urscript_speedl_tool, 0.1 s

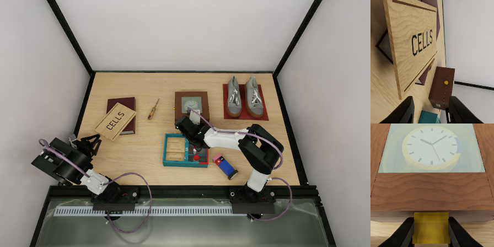R 42 869 509, -2 64 77, 100 0 2, 30. L -406 861 415, 45 27 85, 13 -96 24, 35. Camera 961, 1 86 50, 100 -1 0

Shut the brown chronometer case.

speedl(in_tool([0.000, 0.000, 0.000, 0.00, 0.00, 0.00]), a=5) # right
rq_move(181) # right
speedl(in_tool([0.000, 0.000, 0.000, 0.00, 0.00, 0.00]), a=5) # left
rq_move(156) # left
